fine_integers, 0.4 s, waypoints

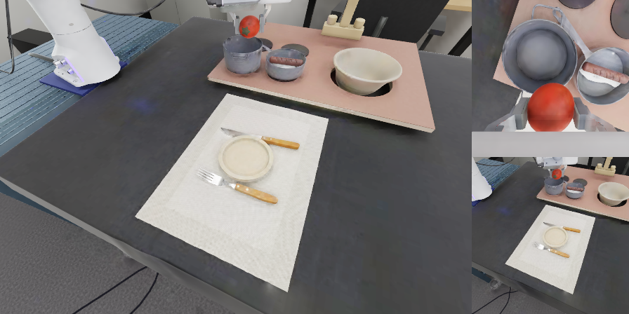R 501 138 173, 2 3 -100, 91 42 3, 50. Camera 697 -399 389, -25 53 -81, 92 39 -2
50054,13756,17287,16837,26492,551,5043

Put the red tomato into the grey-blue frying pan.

59412,17142,14024,19454,24719,-111,814
